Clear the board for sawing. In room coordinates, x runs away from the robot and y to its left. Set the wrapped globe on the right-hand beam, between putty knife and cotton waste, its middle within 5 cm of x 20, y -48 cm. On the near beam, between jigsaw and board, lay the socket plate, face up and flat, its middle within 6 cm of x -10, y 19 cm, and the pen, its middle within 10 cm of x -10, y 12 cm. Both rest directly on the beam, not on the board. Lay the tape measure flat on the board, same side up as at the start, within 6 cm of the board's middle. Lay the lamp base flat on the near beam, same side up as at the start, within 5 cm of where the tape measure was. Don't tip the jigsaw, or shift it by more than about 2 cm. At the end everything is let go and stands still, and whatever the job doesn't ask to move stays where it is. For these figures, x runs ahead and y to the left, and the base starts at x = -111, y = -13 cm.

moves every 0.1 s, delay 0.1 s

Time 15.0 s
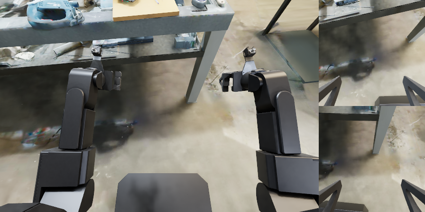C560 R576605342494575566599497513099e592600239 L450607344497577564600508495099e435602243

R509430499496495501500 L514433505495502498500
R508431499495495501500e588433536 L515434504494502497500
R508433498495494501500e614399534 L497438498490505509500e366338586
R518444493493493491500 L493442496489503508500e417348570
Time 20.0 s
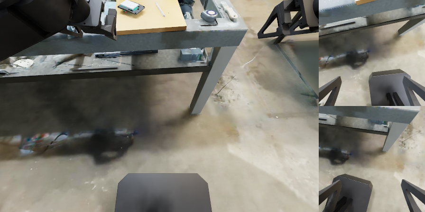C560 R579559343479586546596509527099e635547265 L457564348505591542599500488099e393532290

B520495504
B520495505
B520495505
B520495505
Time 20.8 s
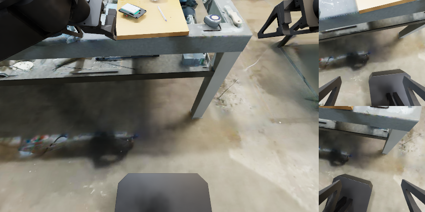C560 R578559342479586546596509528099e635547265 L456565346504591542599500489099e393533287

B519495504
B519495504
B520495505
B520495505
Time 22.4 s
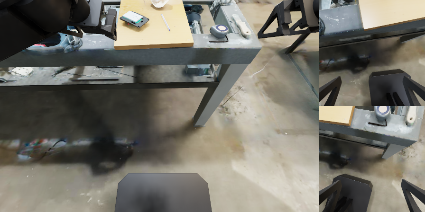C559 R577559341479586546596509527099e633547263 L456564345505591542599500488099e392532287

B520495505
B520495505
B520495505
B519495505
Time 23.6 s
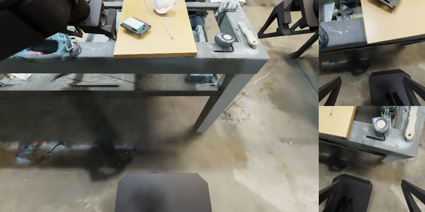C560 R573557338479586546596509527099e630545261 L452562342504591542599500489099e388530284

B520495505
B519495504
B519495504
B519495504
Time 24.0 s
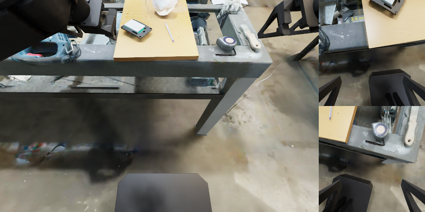C560 R577560341479586546596509527099e634548263 L456565346505591542599500488099e392533287

B519495504
B520495505
B520495504
B520495504
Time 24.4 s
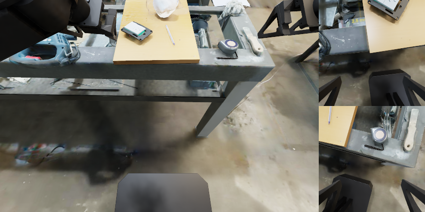C560 R577560339479586546596509526099e632548261 L455565345505591542599500487099e391533287

B520495505
B520495505
B519495504
B519495504
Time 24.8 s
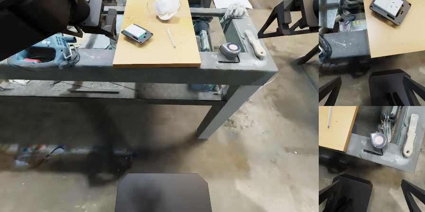C560 R580562343479586546596509527099e636550266 L458568347504591542599500489099e394536289

B519495504
B519495504
B520495505
B520495505
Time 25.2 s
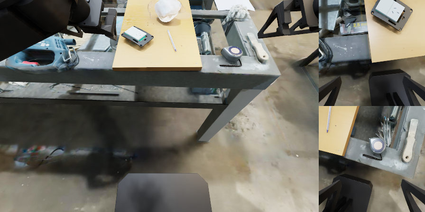C560 R577561341479586546596509527099e633549263 L456567345504591542599500488099e392534286

B520495505
B520495505
B520495504
B519495504
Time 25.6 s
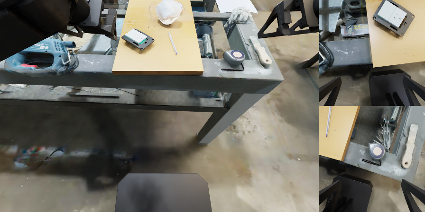C560 R577559346479586546596509526099e632547268 L455565351505591542599500488099e391533293

B519495504
B519495504
B519495504
B520495505
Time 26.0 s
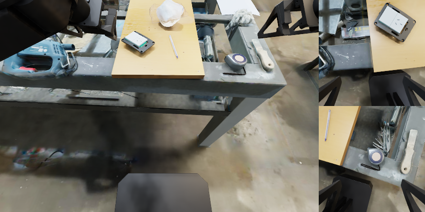C560 R579558341479586546596509527099e635546263 L457563345504591542599500488099e393531287

B520495505
B520495505
B520495504
B519495504
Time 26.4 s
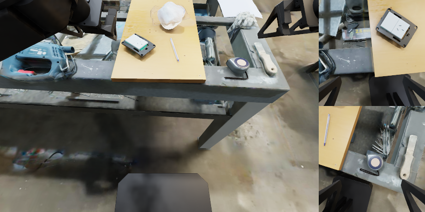C560 R576557341480586546596509526099e632545263 L455562347505591542599500487099e390530289

B519495504
B519495504
B519495505
B520495505
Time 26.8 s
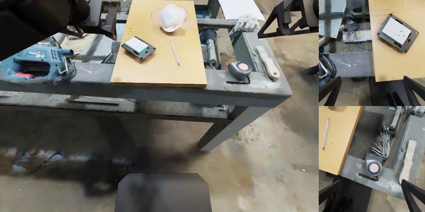C560 R578559341479586546596509527099e635547264 L457565345504591542599500489099e393532287

B520495505
B520495504
B520495504
B520495504
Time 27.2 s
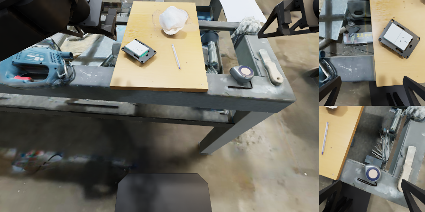C560 R577560341479586546596509527099e633548264 L456565346505591542599500488099e392533288

B519495504
B519495505
B519495505
B519495504
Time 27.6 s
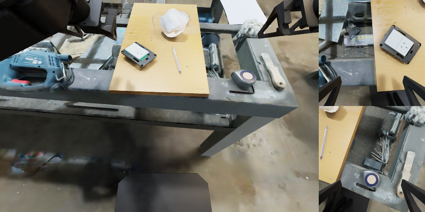C560 R575561339479586546596509526099e631549260 L454567344505591542599500487099e390534287

B520495504
B520495504
B520495504
B520495505
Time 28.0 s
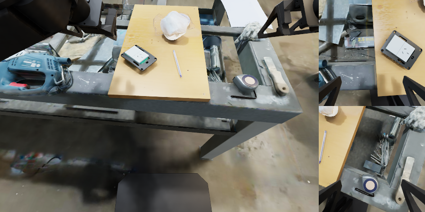C560 R579559345479586546596509527099e635547267 L458565349504591542599500488099e394533291

B520496505
B515497503
B510498502
B505499501
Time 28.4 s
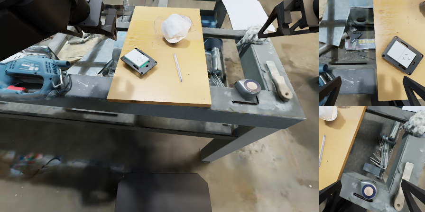C560 R581563339479586546596509527099e637551261 L459569344505591542599500488099e395537285

hold
hold
hold
R495502505500498501500
R490503509500497502500
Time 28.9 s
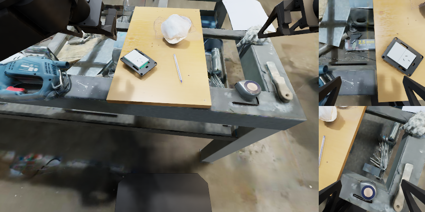C560 R577557341479586546596509527099e633545264 L456563346505591542599500488099e392530288

R478505520499495504500e491494520
R466506530498492506500e485493531
R462508537498491505500
R458510540498491508500
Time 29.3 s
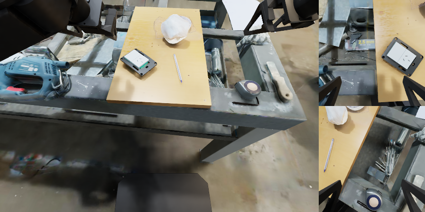C560 R568559349471585543592513536099e629544272 L456563346505591542599500488099e392530288

R456513541497491508500e470497539
R458511542497492507500e470491539
R463510543497492505500
R459511543497492508500
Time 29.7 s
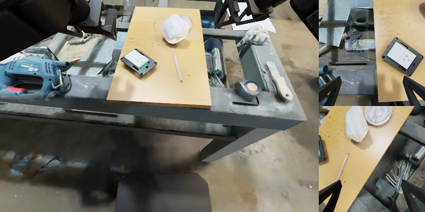C560 R550562364456582536584523550099e617544286 L456563346505591542599500488099e392530288

R462513540497493507500
R468511536497494506500e464488530
R477507530497496504500e470485524
R484507526497497502500
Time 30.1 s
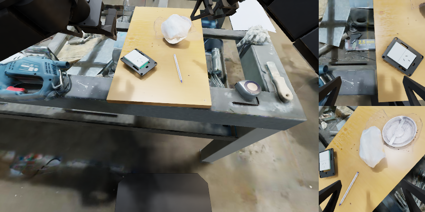C560 R534566377444578528574532560099e603542298 L456563346505591542599500488099e392530288

R488506518498498502500
R492505512
R498502506
R499499504
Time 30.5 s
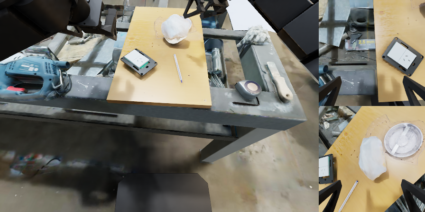C560 R529568383442577524571535561099e596540303 L456563346505591542599500488099e392530288

R498498502
R497498502
R497498501
R497498501
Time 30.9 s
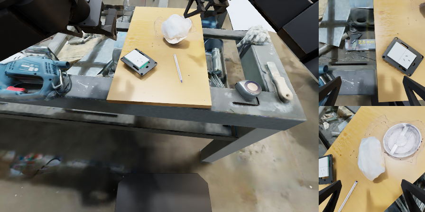C560 R530568383442577524572535561099e596540303 L456563346505591542599500488099e392530288

R498499501
hold
hold
hold
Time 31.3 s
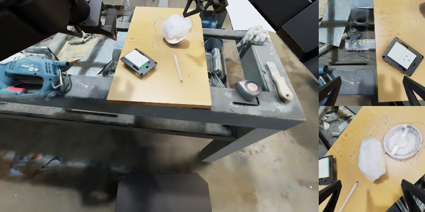C560 R529567384442577524571535561099e595539304 L456563346505591542599500488099e392530288

hold
R496504502
R493508503500500501500
R485517506
R481525508
R480530507
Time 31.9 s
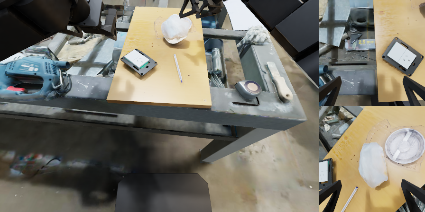C560 R525570386440576526571535562099e592540305 L456563346505591542599500488099e392530288

R482530507
R488526506
R492524504
R494520503
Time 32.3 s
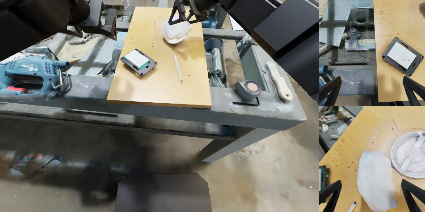C560 R517578389440576526571534562099e584541308 L456563346505591542599500488099e392530288

R495519502
R496517501
R496514500
R499511499499500500492
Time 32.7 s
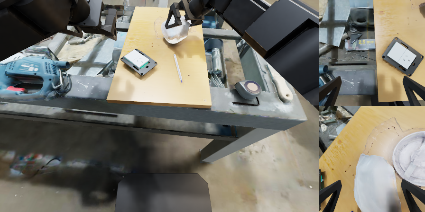C560 R514582391440576526571535562099e580541309 L456563346505591542599500488099e392530288

R501508499499500500492
R502507498499501500485
R501506498499500500485
R500506497499500500485
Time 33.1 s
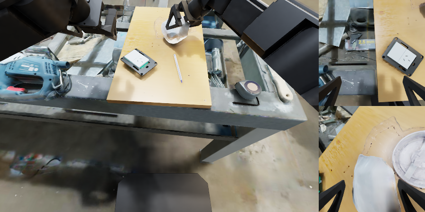C560 R514583391440576526571535561083e579541310 L456563346505591542599500488099e392530288

R501506498499500500485
R500505498499500500485
R501503499499500499485
R500503499499500500492
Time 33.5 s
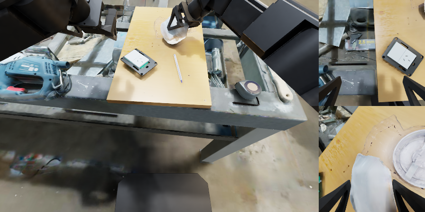C560 R514583391440576525571535561069e579542309 L456563346505591542599500488099e392530288

R500502500500500500492
R500502499500500500492
R500503499
R500502499
R500503499
R500502499
R500502499
R500502499
R500502499
R500497499
R500492499
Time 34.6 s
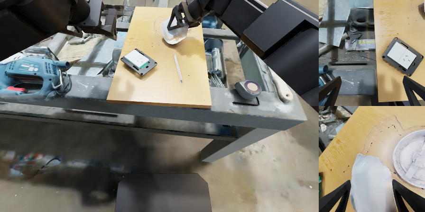C560 R514583391440576526571535561069e579542309 L456563346505591542599500488099e392530288

R503479499
R507468500
R520464500502501501490
R538467500503504501490
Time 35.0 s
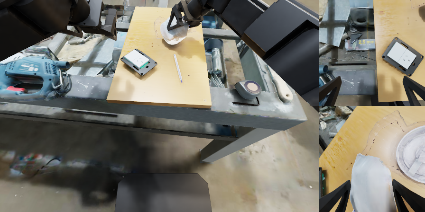C560 R515582388442578522571536560069e581542309 L456563346505591542599500488099e392530288

R555473498504505502490
R560480495504505502490
R562488492502505501490
R561490491501505501490
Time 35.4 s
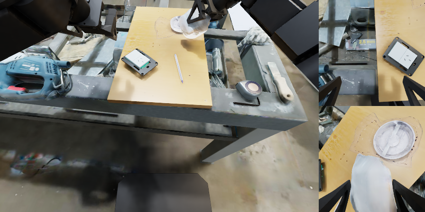C560 R535576387443577528575535555069e596542303 L456563346505591542599500488099e392530288

R560486493503505501490
R561485493503505501490e535500475
R562487492502506501490e533499475
R561488493503506501490
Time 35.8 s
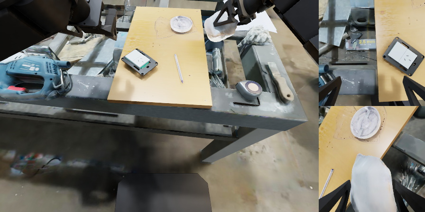C560 R559576383445578531579536549069e610542294 L456563346505591542599500488099e392530288

R563488492503506501490
R564487493502506501490
R565489493502507500490
R567491495501508501490
